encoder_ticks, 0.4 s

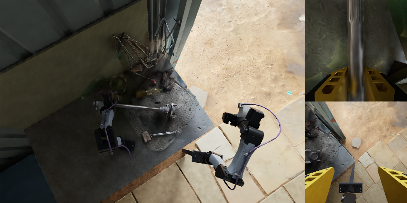R joints -12 76 98 -84 -5 -12, 268 -350 312, 47 -1 -88, 2 -100 2, 93. L joints 21 86 39 -21 -12 -73, 268 449 26, 27 32 -91, 95 7 31, 28. Camera 60 90 1340, 21 3 -98, 16 -99 0
1913,2914,3162,1089,1990,1912,93,2290,3029,2490,1813,1917,1213,28

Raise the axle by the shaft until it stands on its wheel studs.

1913,2914,3162,1089,1990,1912,93,2142,2883,2711,1600,1636,1146,0
